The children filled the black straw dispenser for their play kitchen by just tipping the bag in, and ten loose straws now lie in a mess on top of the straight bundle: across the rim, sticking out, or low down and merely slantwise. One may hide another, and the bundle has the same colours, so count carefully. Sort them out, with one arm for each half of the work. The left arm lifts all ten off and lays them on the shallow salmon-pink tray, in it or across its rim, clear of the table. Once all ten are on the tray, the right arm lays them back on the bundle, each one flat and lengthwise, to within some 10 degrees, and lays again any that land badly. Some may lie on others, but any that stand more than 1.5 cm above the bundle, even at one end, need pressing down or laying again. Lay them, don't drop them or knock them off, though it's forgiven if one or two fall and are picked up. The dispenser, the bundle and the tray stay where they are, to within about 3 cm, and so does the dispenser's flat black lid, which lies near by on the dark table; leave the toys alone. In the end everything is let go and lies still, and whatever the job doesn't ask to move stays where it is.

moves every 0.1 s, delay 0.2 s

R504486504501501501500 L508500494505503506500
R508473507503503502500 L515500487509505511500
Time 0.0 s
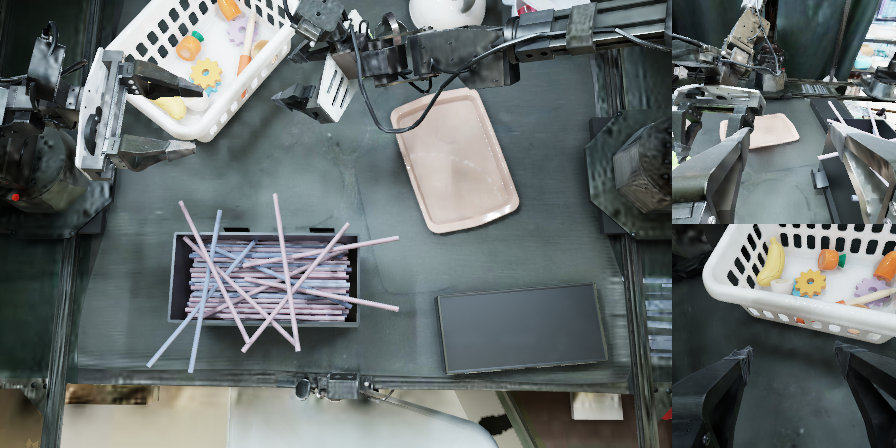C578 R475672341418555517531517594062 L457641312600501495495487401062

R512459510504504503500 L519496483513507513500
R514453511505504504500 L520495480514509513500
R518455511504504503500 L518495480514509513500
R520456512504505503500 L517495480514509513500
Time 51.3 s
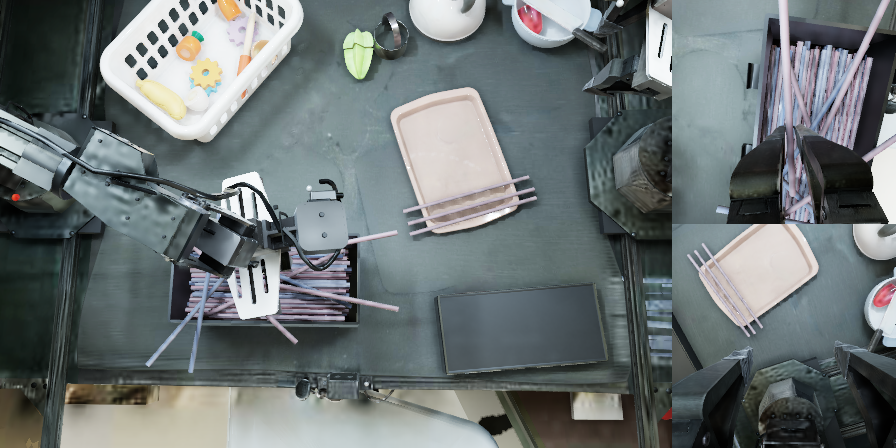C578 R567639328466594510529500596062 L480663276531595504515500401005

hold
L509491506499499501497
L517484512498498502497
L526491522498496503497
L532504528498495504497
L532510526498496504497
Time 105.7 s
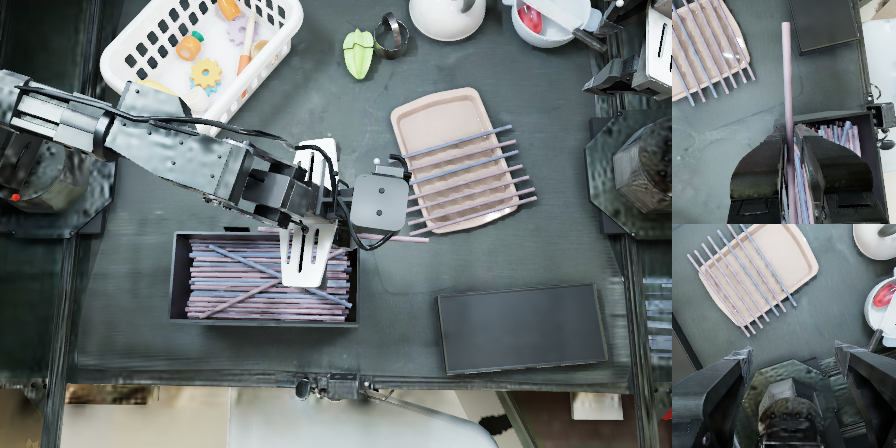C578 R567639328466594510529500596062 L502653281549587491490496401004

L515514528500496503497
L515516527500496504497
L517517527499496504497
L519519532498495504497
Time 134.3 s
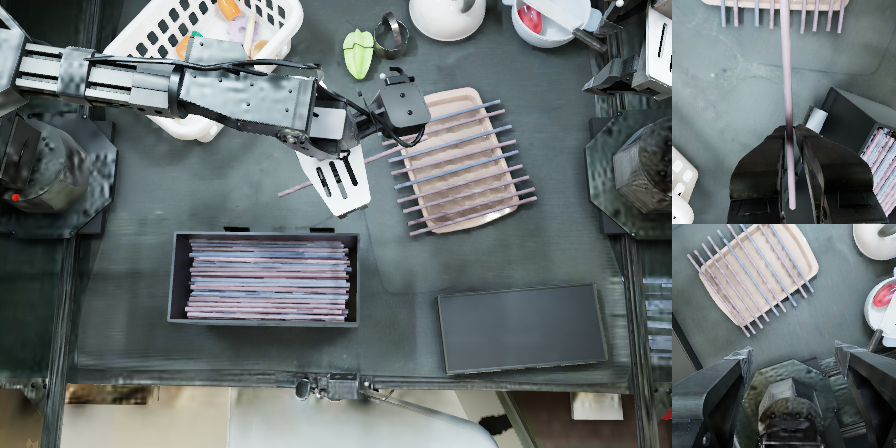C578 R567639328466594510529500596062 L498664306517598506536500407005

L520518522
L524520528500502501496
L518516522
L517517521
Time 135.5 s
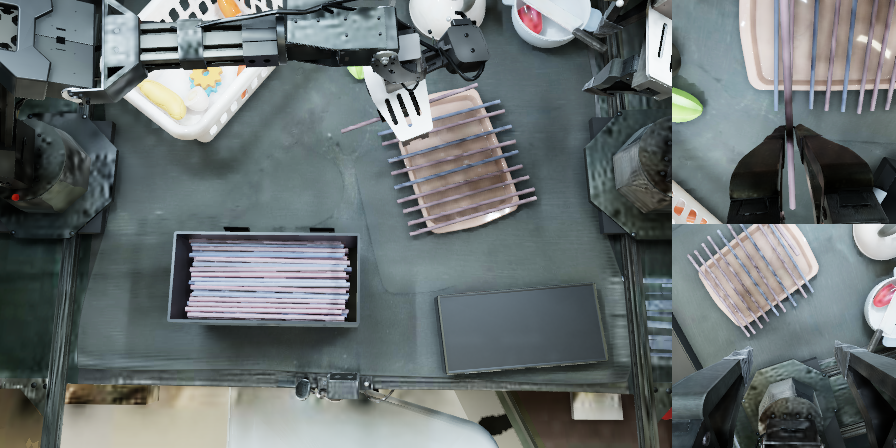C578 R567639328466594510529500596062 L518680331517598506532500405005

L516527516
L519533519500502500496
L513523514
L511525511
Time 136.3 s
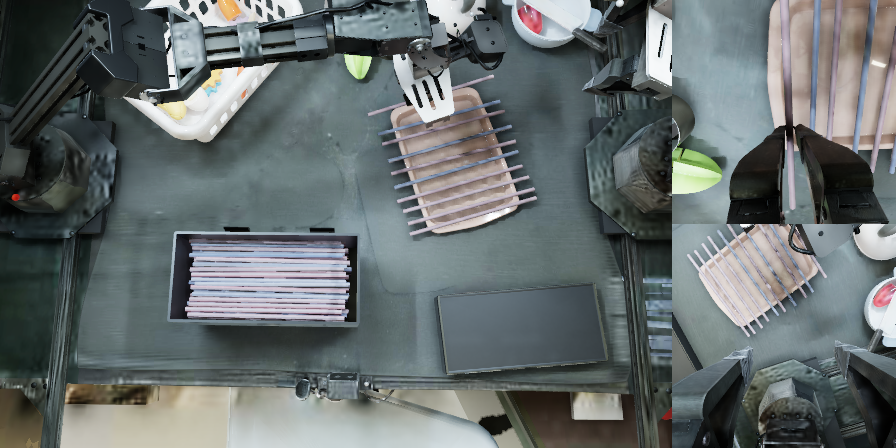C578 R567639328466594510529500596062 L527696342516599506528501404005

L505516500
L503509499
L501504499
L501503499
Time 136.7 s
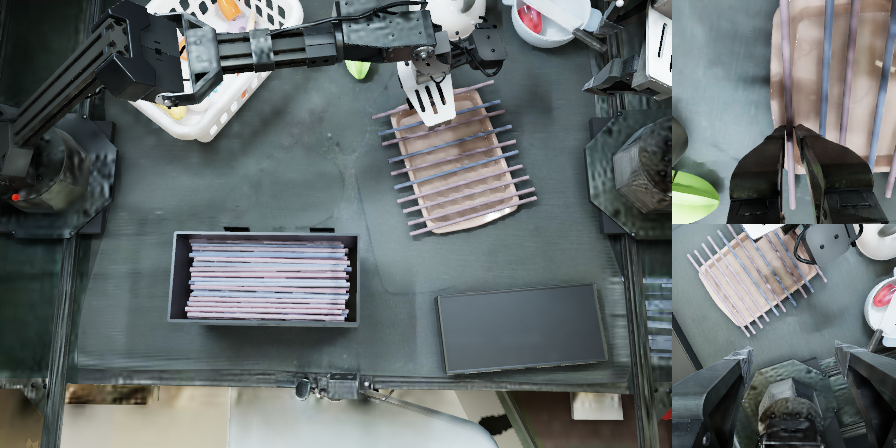C578 R567639328466594510529500596062 L528701343516599506528501404005

L500503499499500500514
L500502499499500500508
L499497499499500500505
L498490499
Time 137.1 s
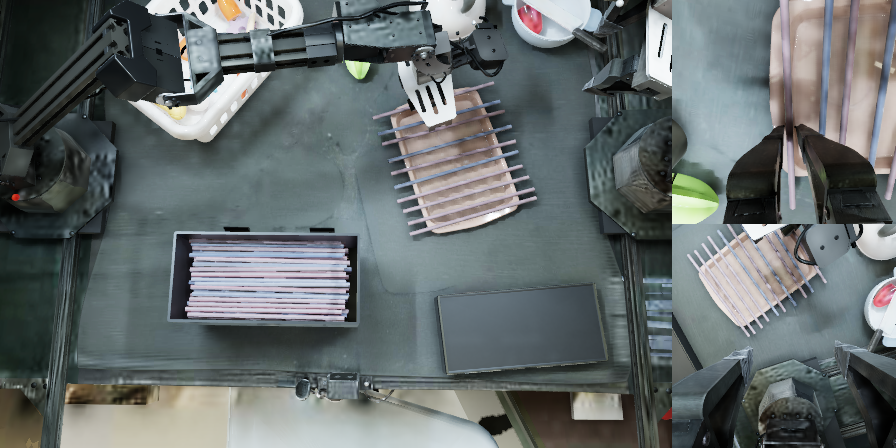C578 R567639328466594510529500596062 L528701343517598505528500404014

L496477498
L495463497
L498464499
L501472499501500497500
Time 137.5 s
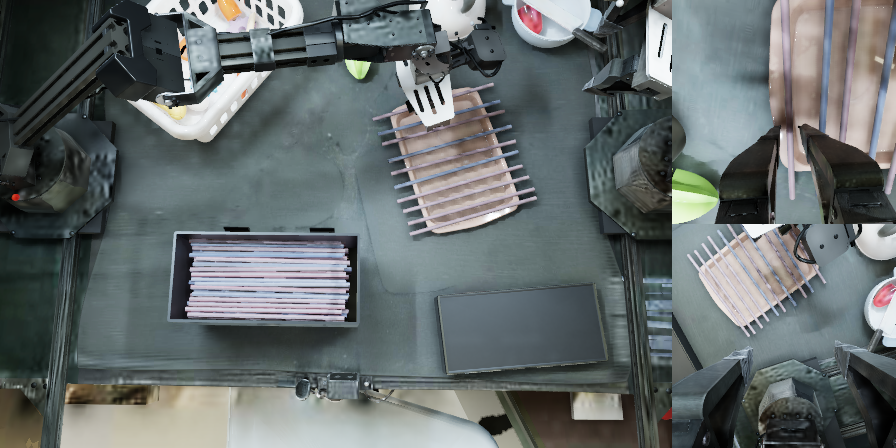C578 R567639328466594510529500596062 L526699342514599504528500404013

L502482500
L502484499
L502485499
L502485499
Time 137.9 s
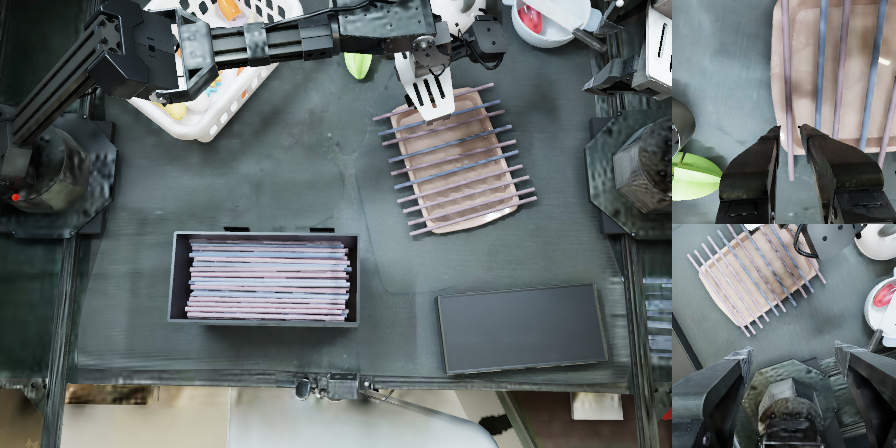C578 R567639328466594510529500596062 L526696342514599505528500404013

L502487499
L501492499
L500497499
L500499498
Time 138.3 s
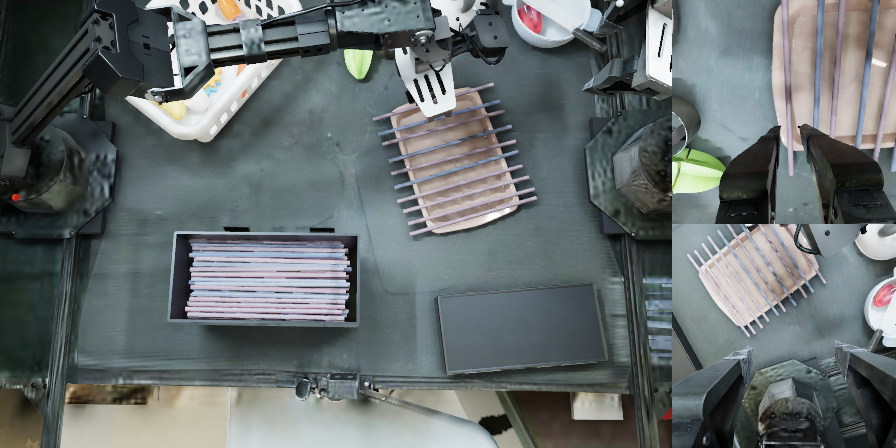C578 R567639328466594510529500596062 L526692342516599505528500404013

hold
hold
R493506490500495499460 L491491499499500501500
R487511481500489498460 L482480499499501503500
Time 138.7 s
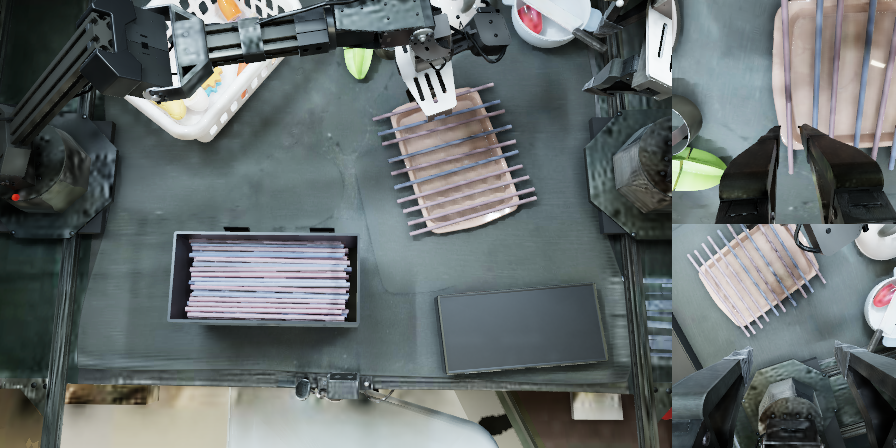C578 R567639328466594510529500596062 L527692342517598505528500404013

R484521476500486497464 L475472500499501504500
R485528476500487497484 L473469501499501504500
R488529480500489497494 L475475502499500504500
R488530482501489498500 L475474504499499504540
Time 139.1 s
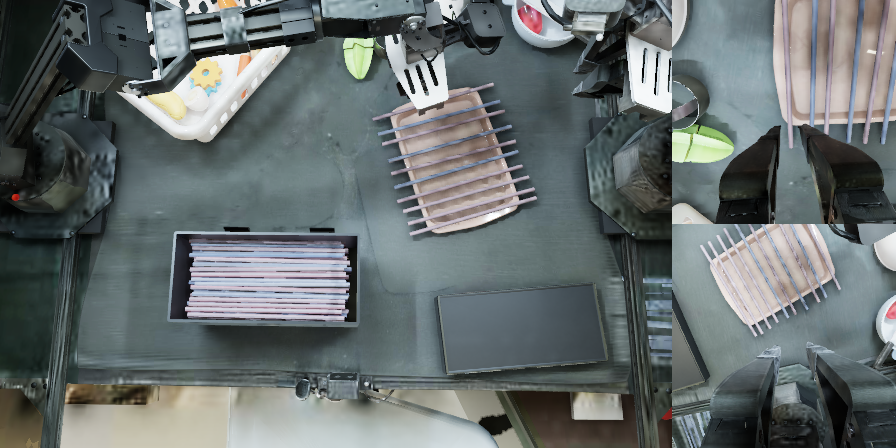C578 R562645322468594505516500599014 L520682341514599505527500404013

R489533482501490498500 L474474503498500504540
R489533482501490498500 L474474504498500504535
R489534482500489497500 L475472503498500504516
R489535482500489497500 L474472503498500505506
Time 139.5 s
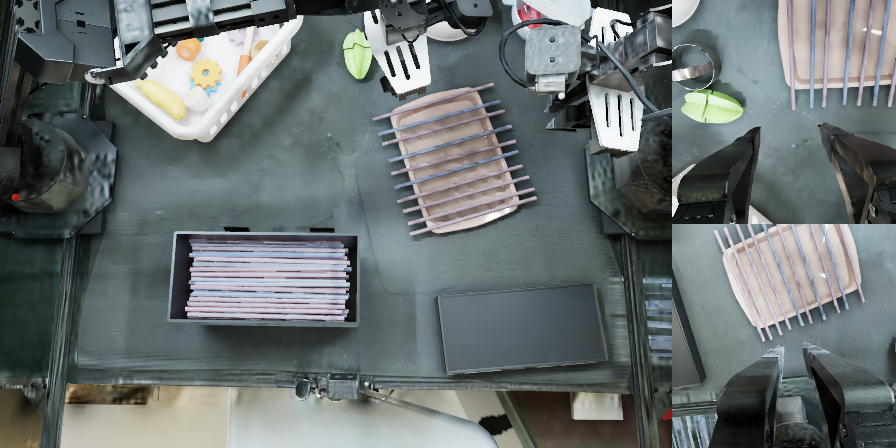C578 R558656315470595502503499600013 L513670341512599504527500404056

R490534482500489498500 L475474503499500505500
R490534481500489498500 L476473503499500504500
R489535481500489498500 L476471503499500503500
R490534482500489498500 L477471503499500503500
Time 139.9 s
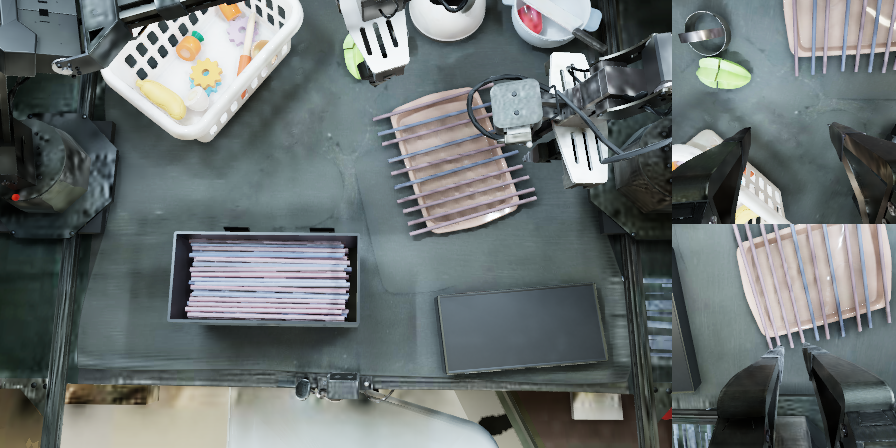C578 R554668309473596498491499600013 L504659341508600502527500404061

R490534481500489498500 L476471504499500503500
R490534481500489498500 L475473504498500504500
R491530481500489498500 L476476504498500503500
R495520487500492499500 L484485504
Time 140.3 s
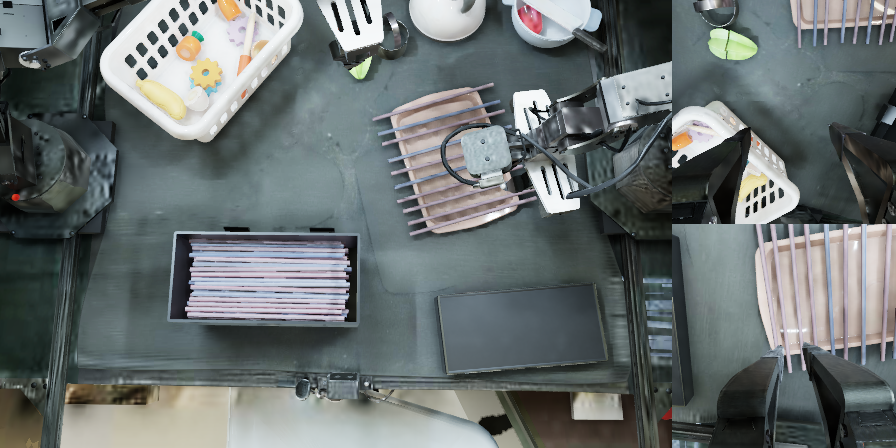C578 R550680303476597495478499598013 L495648341505600502526500403061

R499510493500496500500 L485491503499500502500
R500503497 L484496503499500503500
R502501498 L484498502499500504500
R503501498 L486501502499500504500
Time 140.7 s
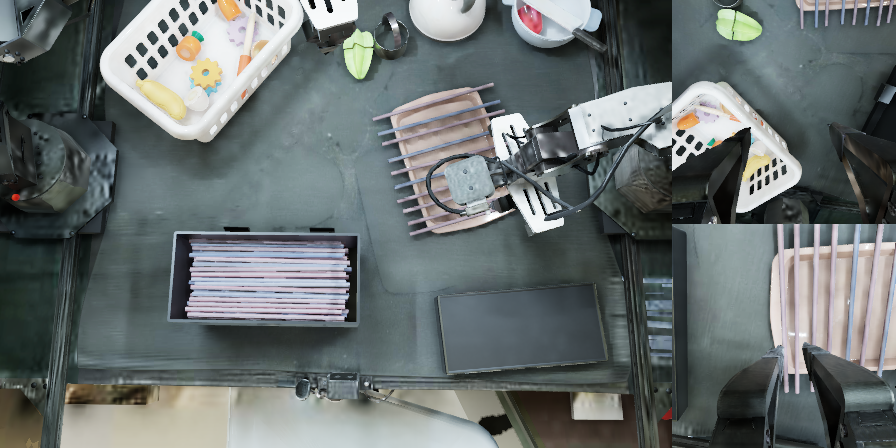C578 R548685300477597494472500596013 L489640342505600501526500403061

R502500498 L488504503499500504500
R502501498 L490505503499500503500
R502500499 L491506503499500503500
L492505503499499504500
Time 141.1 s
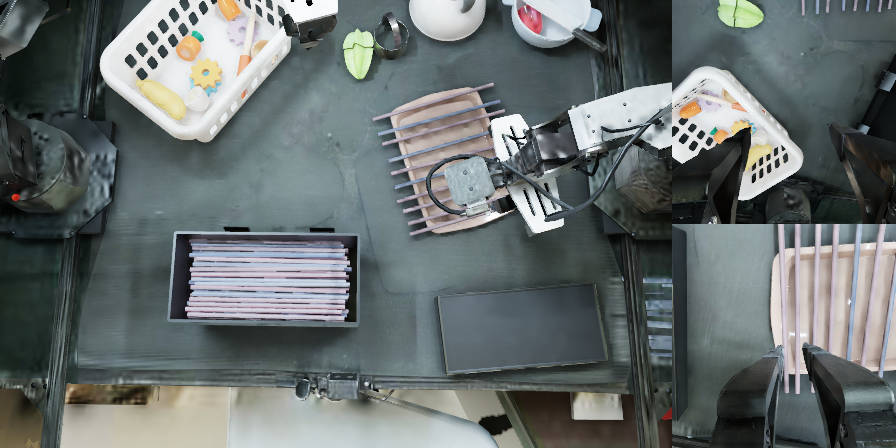C578 R548685300478597494472500596013 L485638342504600501526500403061

L492505504499499504500
L494506503499500503500
L496507503499500503500
L498509503499500503500
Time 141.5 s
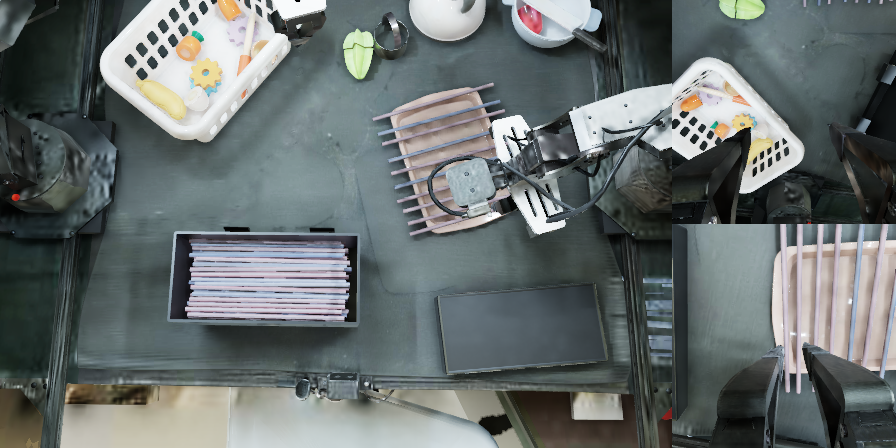C578 R549685300478597494472500596013 L482637342503600501526500403061

L500510503499500503500
L500510503499500503500
L500510503499500503500
L500509502499500503500
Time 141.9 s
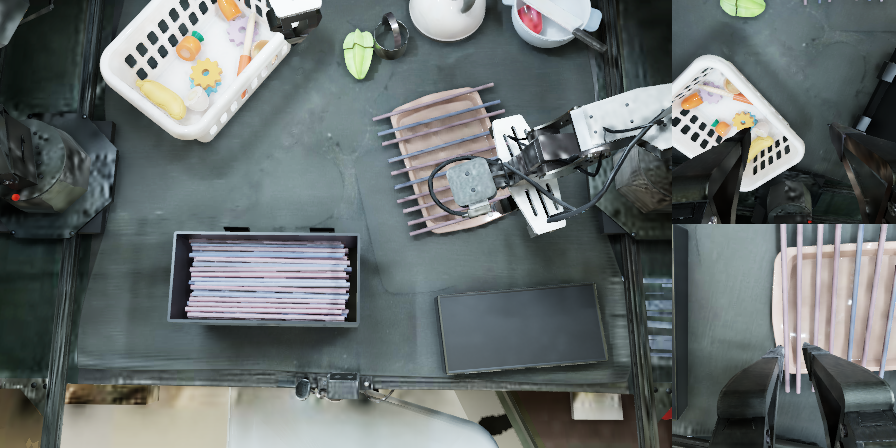C578 R549685300477597494472500596013 L482636342503600501526500403061

L501508501
L501507500
L501505501
L501503500
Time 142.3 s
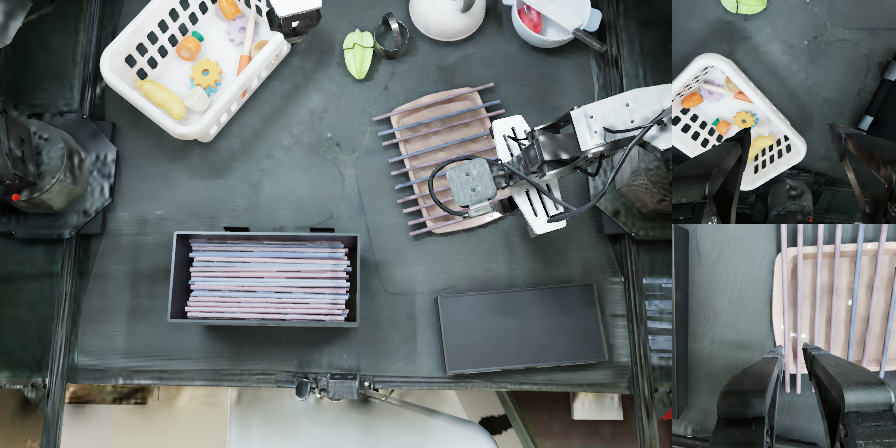C578 R549685300477597494472500596013 L482638342501600501526500403061

hold
hold
hold
hold
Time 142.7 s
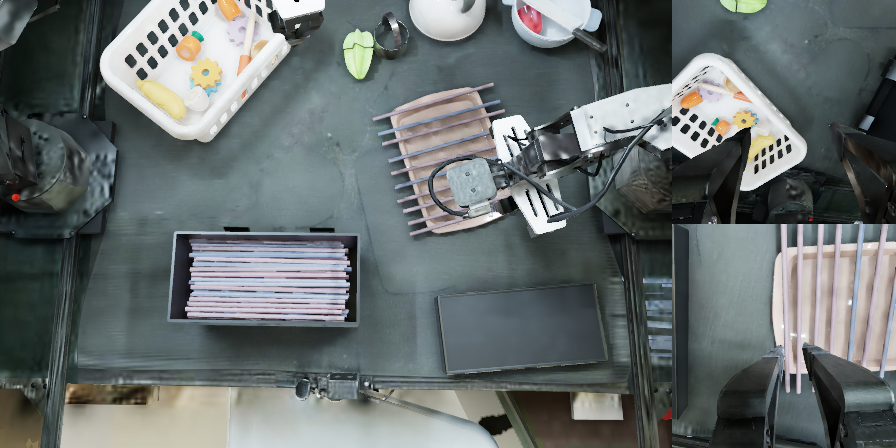C578 R549685300477597494472500596013 L482639342500600500526500403061

hold
R500509498
R500516498
R500516498
R501515499
R501515499
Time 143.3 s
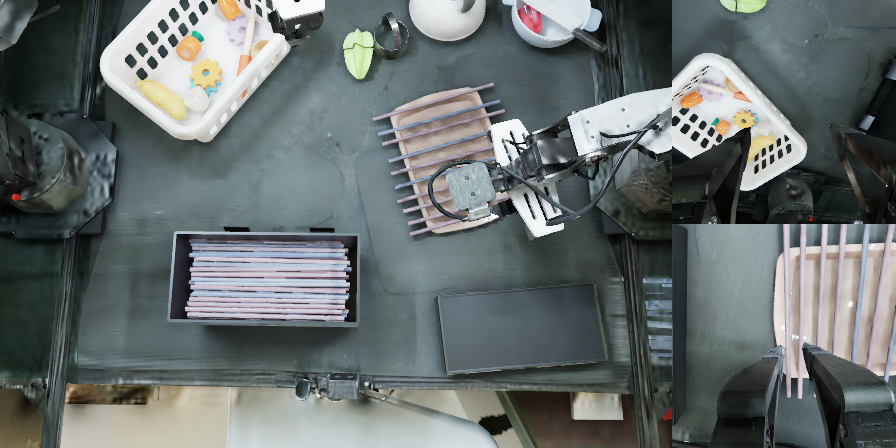C578 R549688299477597493471500596013 L482639342500600500526500403061

R501514499
R501512499
R501511500
R500511500
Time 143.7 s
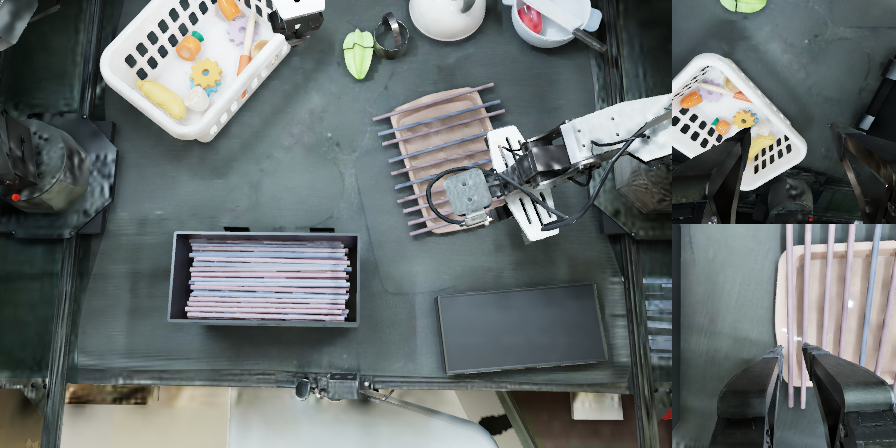C578 R549692299477597493471500596013 L482639342500600500526500403061

R501511500
R501509500
R501506500
R501504500
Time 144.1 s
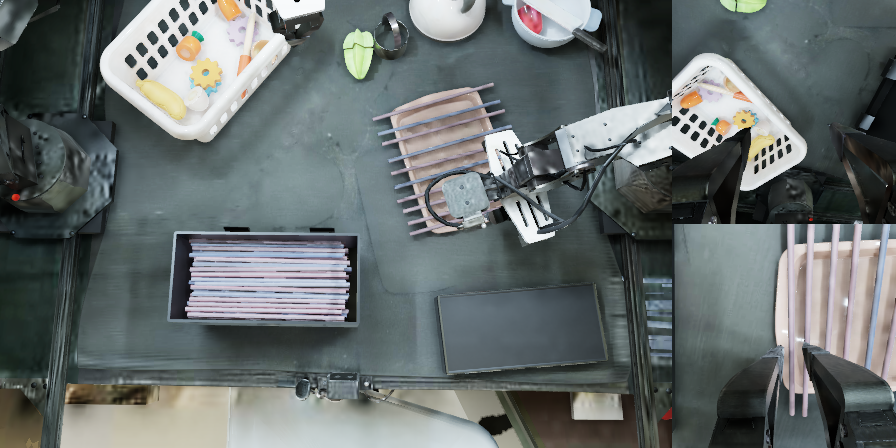C578 R549695299477597493471500596013 L482639342500600500526500403061

R501503500
R501502500
R501502501
R501502501
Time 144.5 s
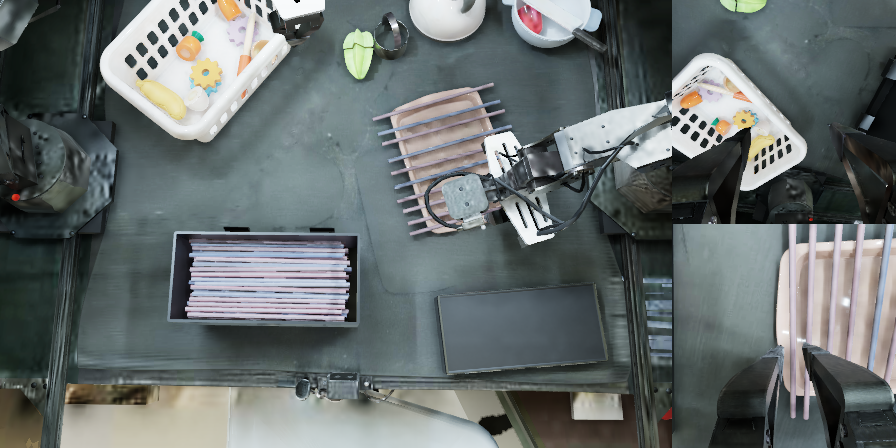C578 R549696298477597493471500596013 L482639342500600500526500403061

hold
hold
hold
hold
R501512500499501499500
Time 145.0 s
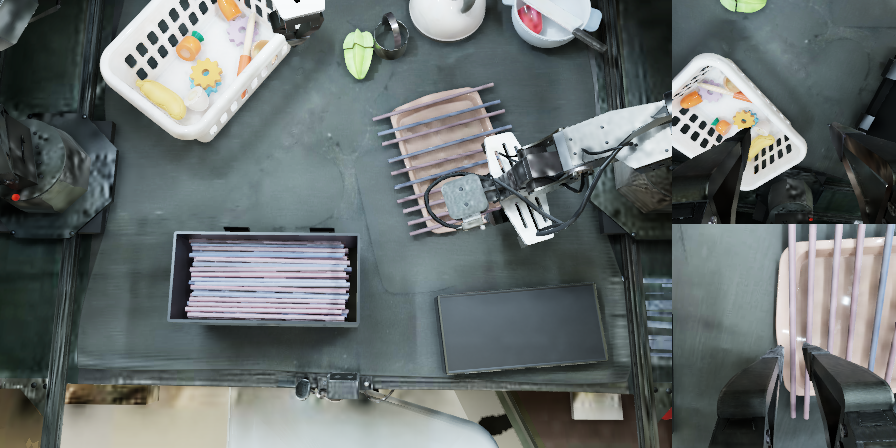C578 R549696299477597493471500596013 L482639342500600500526500403061

R501524500
R500524500
R500519500
R500509500
R501504501
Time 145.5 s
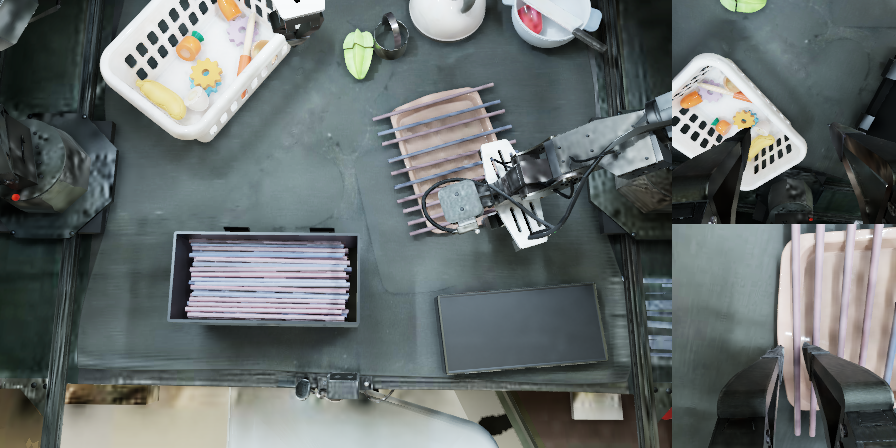C578 R549703298478597493472501596013 L482639342500600500526500403061

R502501501
R502501501
R503501501
R502500501
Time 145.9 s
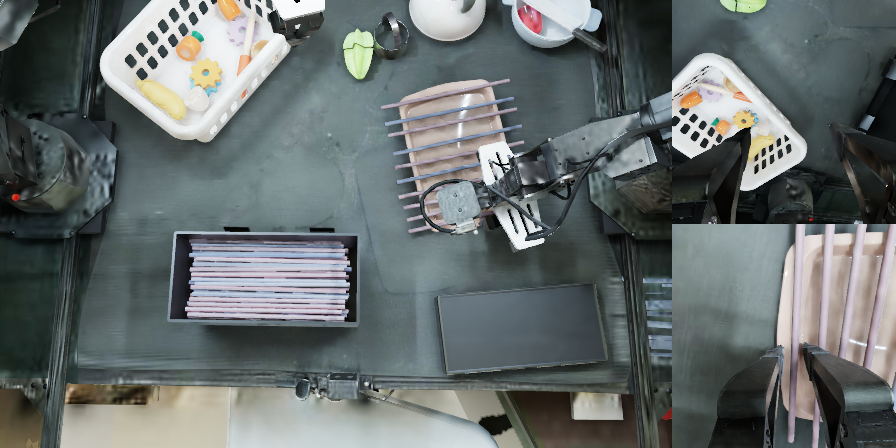C578 R549704298477597493472501596013 L482639342500600500526500403061

R502501502501500499487
R502500501501500500487
R501494502
R501488501
R500466501
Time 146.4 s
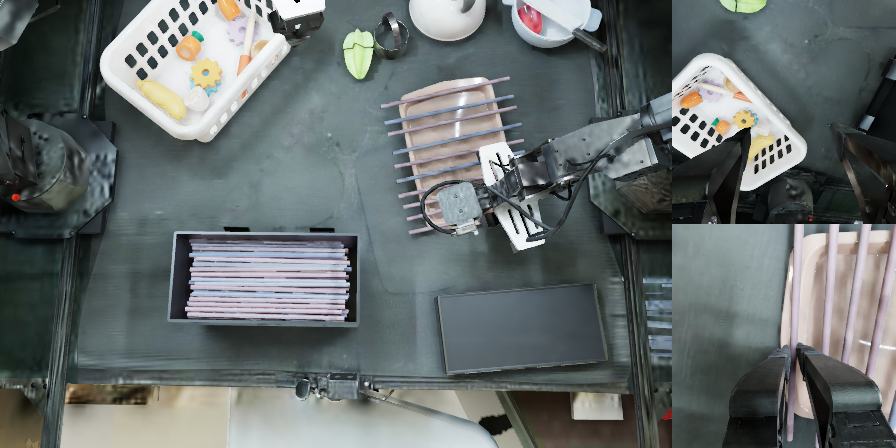C578 R549704298477597493472500596003 L482639342500600500526500403061

R497447500
R494456499
R493476499
R493489499
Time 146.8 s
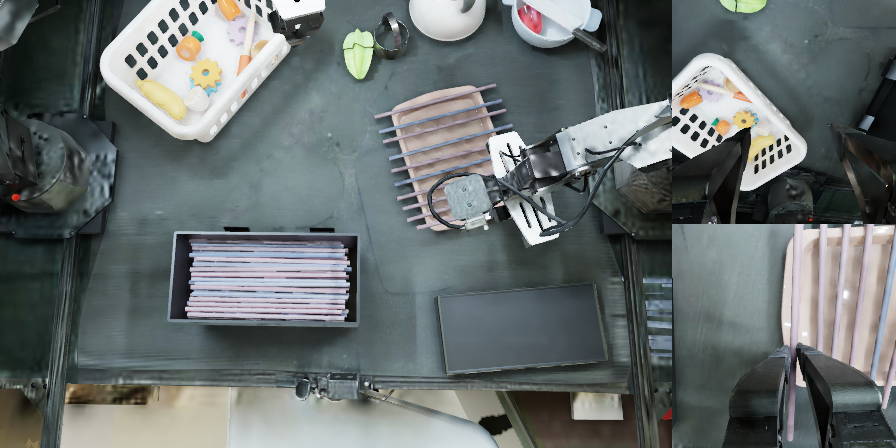C578 R551692299480598494471500596003 L482639342500600500526500403061

R493492499
R493492499
R493492499
R495495499
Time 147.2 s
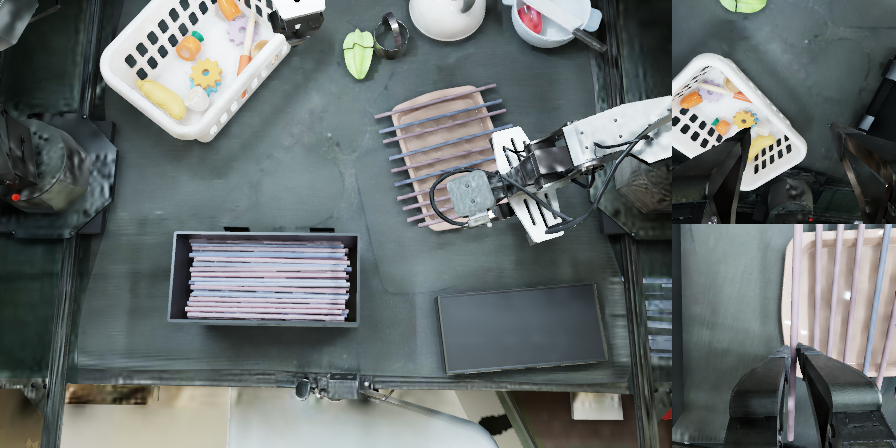C578 R551691299479598494472500596003 L482639342500600500526500403061

R496497500
R498498500
R499498500
hold
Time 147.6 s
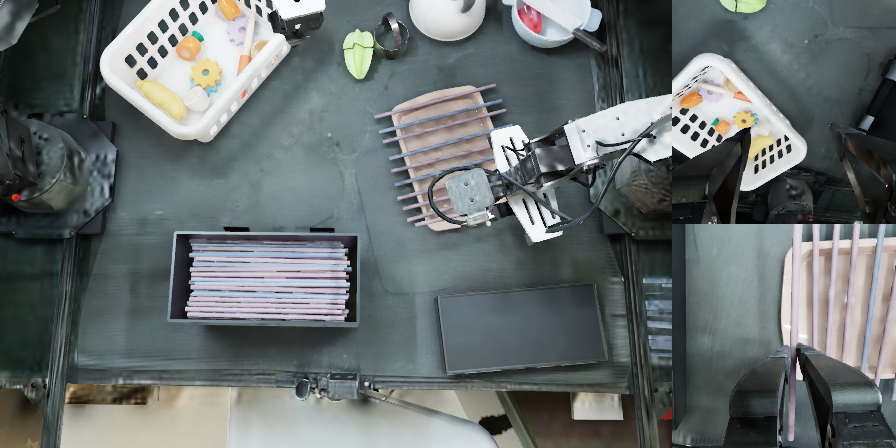C578 R549690298478597494472500596003 L482639342500600500526500403061

hold
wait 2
R495487497498502499497
R491474494497504499497
R486460491497505499497
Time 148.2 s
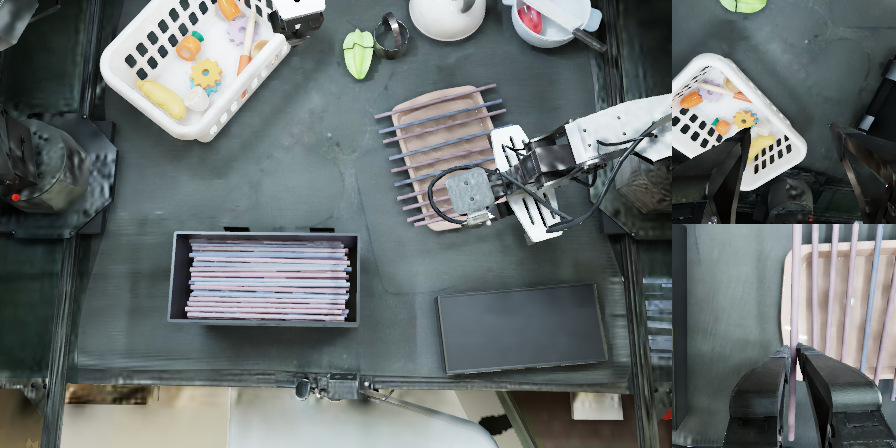C578 R549688298478597493473500596003 L482639342500600500526500403061

R482452487497505500497
R476449482497505500497
R472449478497504499497
R466457473497504499497
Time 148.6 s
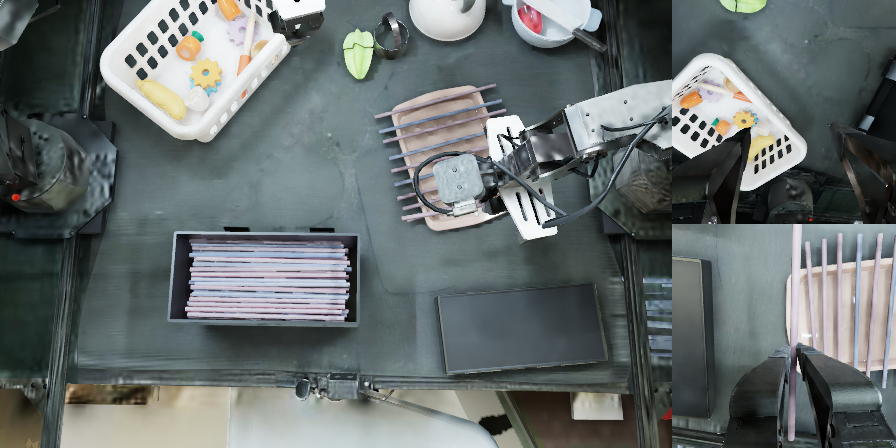C578 R542672295477597491481504598003 L482639342500600500526500403061

R462463470497504499497
R463476470498503499497
R465484473498502499497
R467490474498502499497
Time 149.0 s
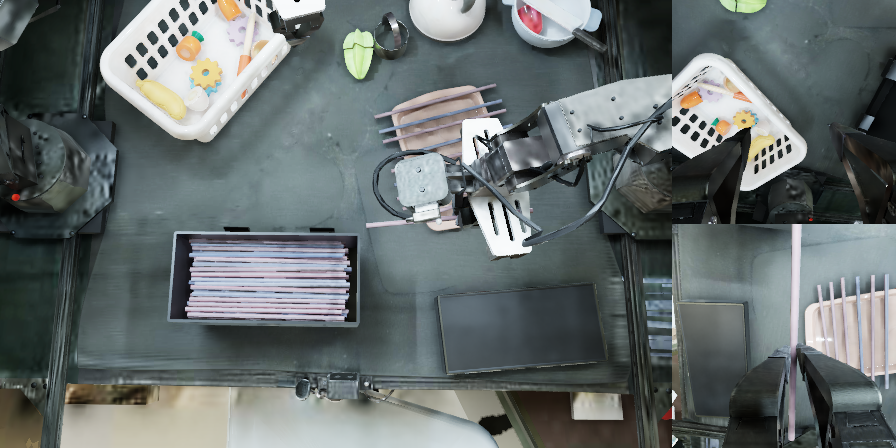C578 R529658286477597490488508599003 L482639342500600500526500403061

R467494474498502499497
R467497474499502499497
R469498475499502500497
R480499482
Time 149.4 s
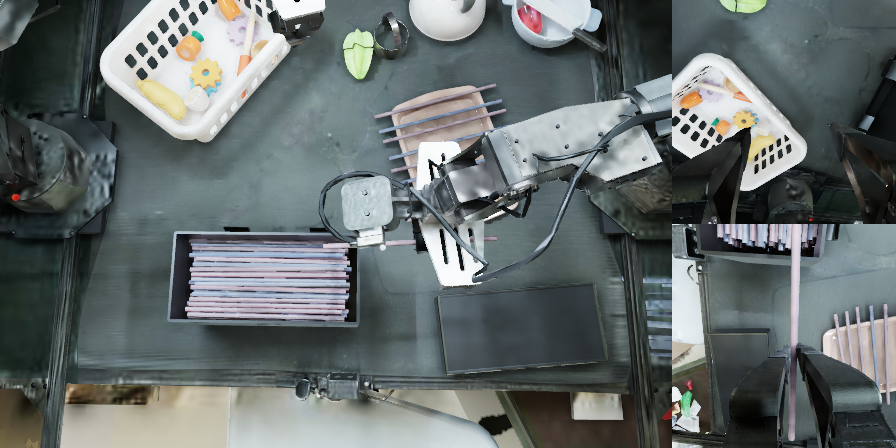C578 R516656278477597489493510599003 L482639342500600500526500403061

R483500485499500500497
R484500486
R485500486499501500497
R489500487
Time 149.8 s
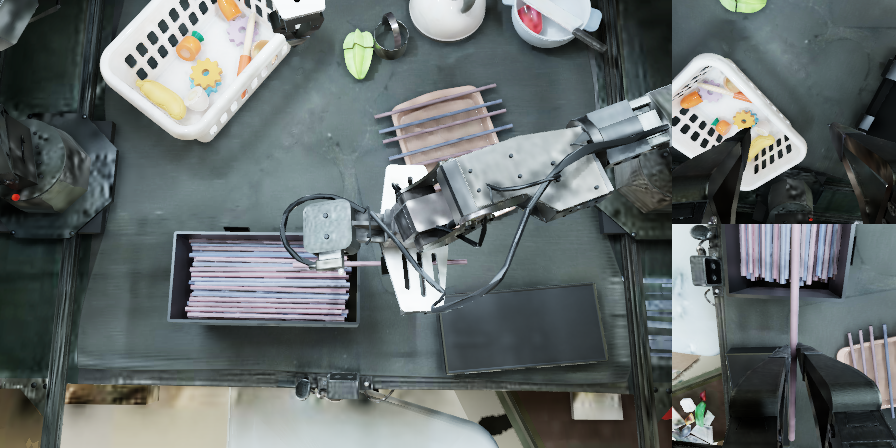C578 R509657273477597488495511599003 L482639342500600500526500403061

R491499488
R493500490
R494499490499499501497
R495500491
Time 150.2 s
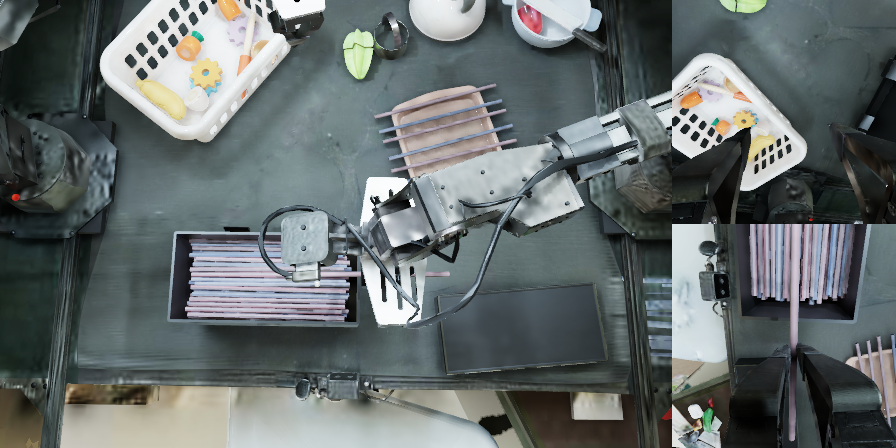C578 R504657270478597488497512599003 L482639342500600500526500403061

R494498491499500501497
R495499491
R497498493
R500498494
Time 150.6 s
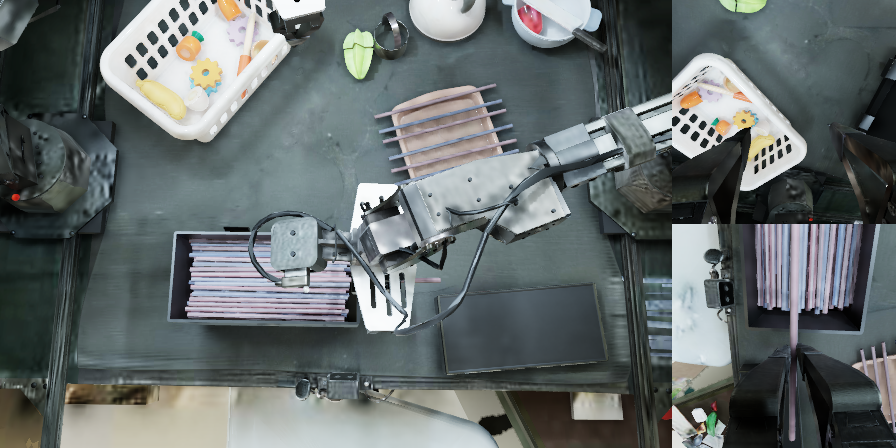C578 R502658268477596487498513599003 L482639342500600500526500403061

R501498496
R502497496
R502497496
R501497496
R502498496
R501498498
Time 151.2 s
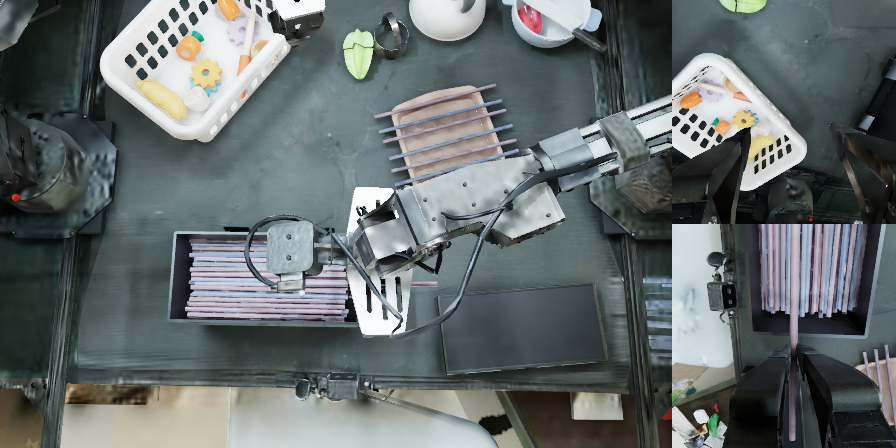C578 R502658268477596487497513599003 L482639342500600500526500403061

hold
hold
hold
R494487500
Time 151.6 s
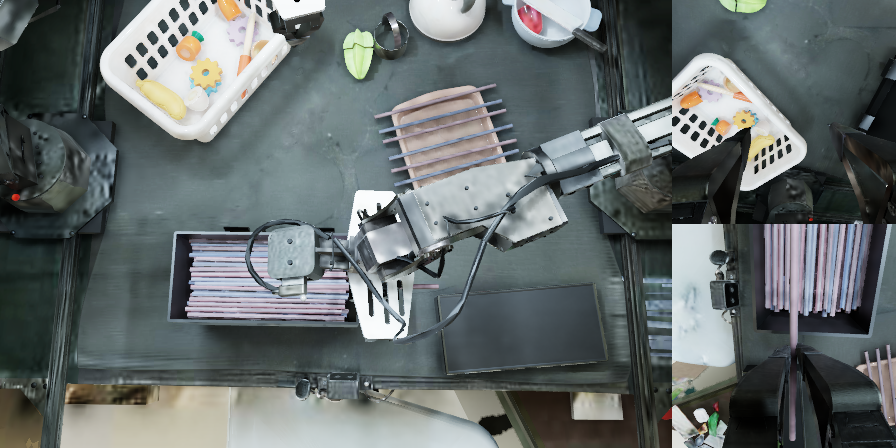C578 R502657267477596487497513599003 L482639342500600500526500403061

R489476501500501500497
R477479501
R466486502
R468493504
R469507505500502499497
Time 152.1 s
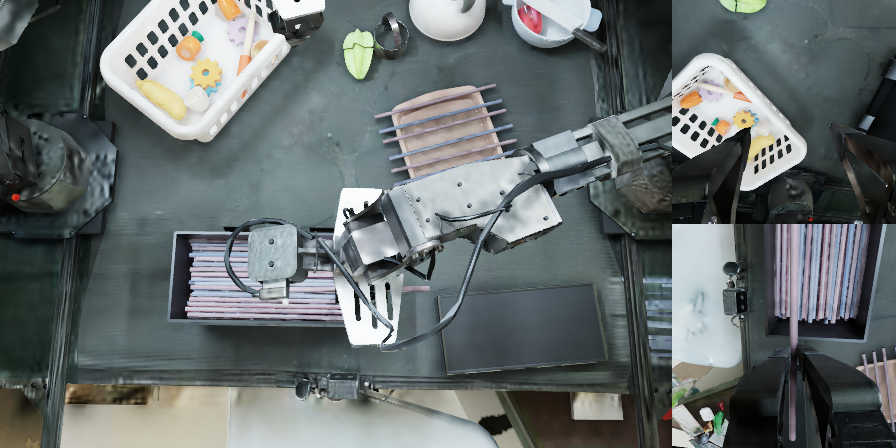C578 R495649265476596487496513599003 L482639342500600500526500403061

R468518502
R469523501
R474528500
R477533500
